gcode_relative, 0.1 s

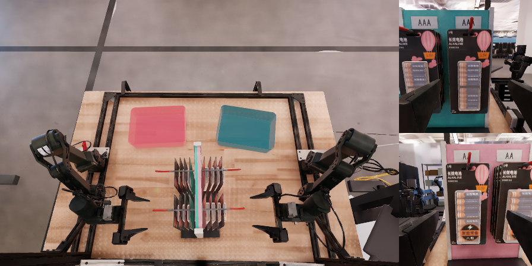R -211 -170 224, -1 99 17, 100 1 -1, 79. L -222 180 221, 2 -99 15, -100 -2 0, 79. Camera -312 -7 1026, 42 2 -91, 1 -100 -1

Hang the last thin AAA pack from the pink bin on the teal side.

M2
